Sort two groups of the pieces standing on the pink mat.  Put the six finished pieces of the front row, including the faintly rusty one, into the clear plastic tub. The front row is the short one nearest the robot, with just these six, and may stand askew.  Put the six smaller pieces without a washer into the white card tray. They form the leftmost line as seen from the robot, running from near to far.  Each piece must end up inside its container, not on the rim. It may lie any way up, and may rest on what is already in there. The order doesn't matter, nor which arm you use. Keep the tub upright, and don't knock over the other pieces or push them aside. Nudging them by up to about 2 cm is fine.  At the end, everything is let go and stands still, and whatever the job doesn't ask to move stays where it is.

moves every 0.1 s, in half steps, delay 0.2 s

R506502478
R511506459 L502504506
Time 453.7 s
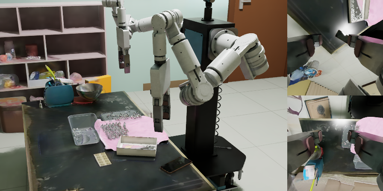C520 R467654804503600501532500405101e469602856 L519656591506600505536493593102e556613574

R522510424e482486448 L502504506
R532512394500500503500e481482426
R534512385
R537514375
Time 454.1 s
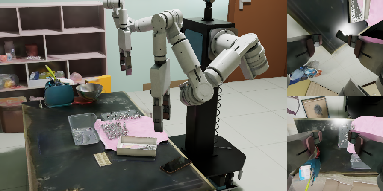C520 R472655788503600501531500405101e466601844 L519656591505600505536493593102e556613574

R537514372498500501500
R537512372e500488393
R538512374e508484393
R535514376500500503500
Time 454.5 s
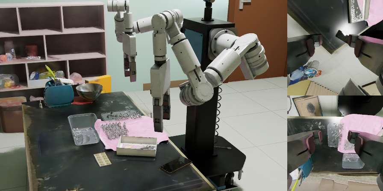C520 R480658760502600500531499405101e465600820 L519656591505600505536493593102e556613574

R538514374
R540514375
R533536399
R525558422
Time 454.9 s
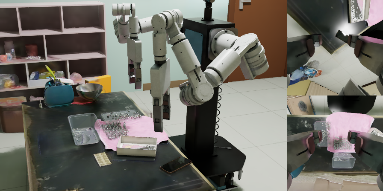C520 R488660733501600499530499405101e468598799 L519656591505600505536493593102e556613574

R516562455
R508560478
R501546489
R501530494
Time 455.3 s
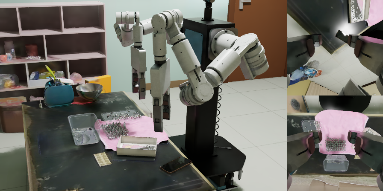C520 R492672721501600499530499405101e472601789 L519656591505600505536493593102e556613574

R499516498
R498506501
hold
hold
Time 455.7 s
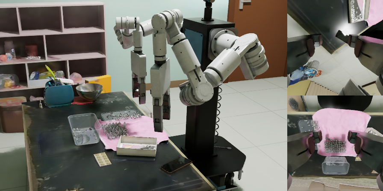C520 R492676720501600499530499405101e473605790 L519656591505600505536493593102e556613574

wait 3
R490516513
R478532524498498501500
R460558544
R446580560500496500500
R447592559
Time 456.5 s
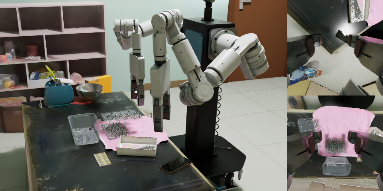C520 R487683725501600498532498405101e471609797 L519656591505600505536493593102e556613574

R453594547
R470580526
R485564507
R494542499
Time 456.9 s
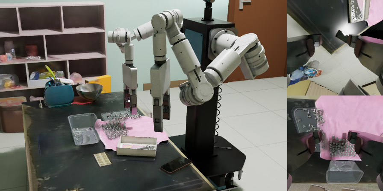C520 R477702734500600499533499405101e470617810 L519656591505600505536493593102e556613574

R497528500
R497514500
hold
hold
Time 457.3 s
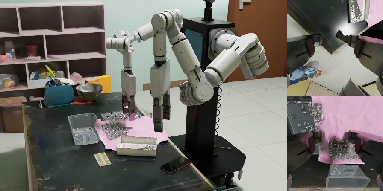C520 R476708733501600499533498406101e471621812 L519656591505600505536493593102e556613574

hold
R500506503501498502460
R498512504501498502460
R497518500500500500465
R496522498500500500469
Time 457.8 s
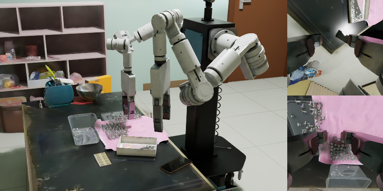C520 R476709733500600499533499406060e471621812 L519656591505600505536493593102e556613574

R494526499
R494528499
R496528498
R494530499
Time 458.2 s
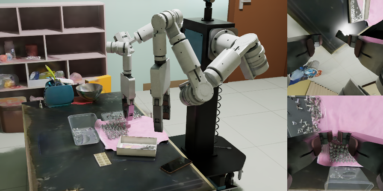C520 R475715733500600499534499406030e472623812 L519656591505600505536493593102e556613574

R497522500
R500514500
R495508496
R490504497
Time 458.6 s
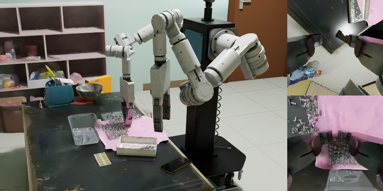C520 R474719732500600499533499406029e473625813 L519656591505600505536493593102e556613574

R494500499
hold
hold
hold
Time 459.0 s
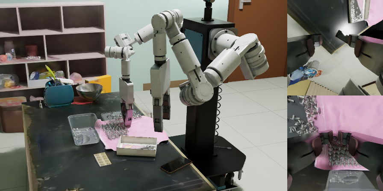C520 R473720732500600499533499406029e473625812 L519656591505600505536493593102e556613574

R496500498
R493502498
R496500498
hold
R497500500500500500491
R497500500500500500491
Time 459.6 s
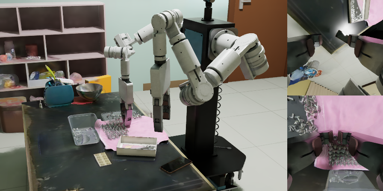C520 R472720732500600499534499406029e473625812 L519656591505600505536493593102e556613574

R500500500500500500496
hold
hold
hold
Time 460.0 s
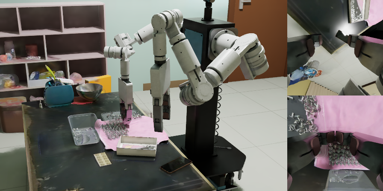C520 R472720732500600499534499406016e473625812 L519656591505600505536493593102e556613574

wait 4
R500496500
R500490500
R506470501
R511452504
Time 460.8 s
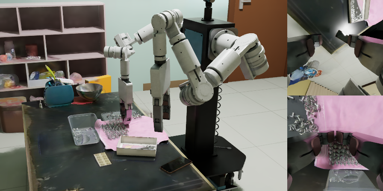C520 R471720732500600499534499406015e472624812 L519656591505600505536493593102e556613574

R478424484
R445402462
R448426459
R462460471
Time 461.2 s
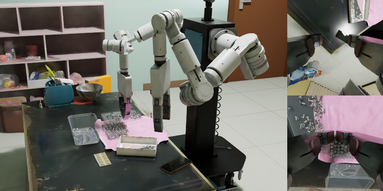C520 R467704729500600500534500406015e471618809 L519656591505600505536493593102e556613574

R480484488
R496496495
hold
hold
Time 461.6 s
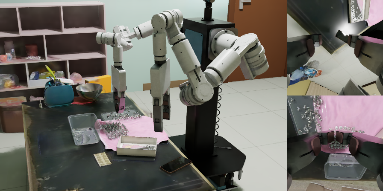C520 R462699725500600499534499406015e470611804 L519656591505600505536493593102e556613574

hold
R483494491497500502500
R466490479495500504500
R439482464492500509500
R416476451487500513500
R406472444485500514500
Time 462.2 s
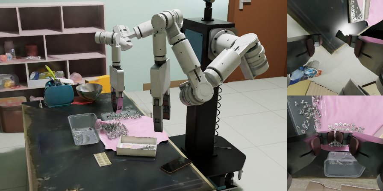C520 R455697721496600495534497406015e469610803 L519656591505600505536493593102e556613574

R400470441487502515500
R399476439487502515500
R402482439487500515500
R421518450490500510500
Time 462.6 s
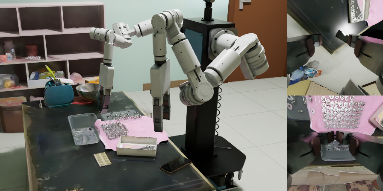C520 R433691708485598484534491407015e469606801 L519656591505600505536493593102e556613574

R438554460492500506500
R465586474
R485604487
R495586494
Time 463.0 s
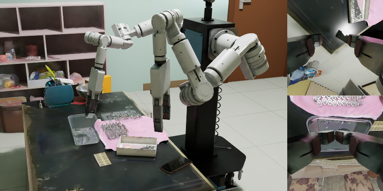C520 R418700698479595478535486407015e471608797 L519656591505600505536493593102e556613574

R498562497
R496540495
R500528497
R502514499
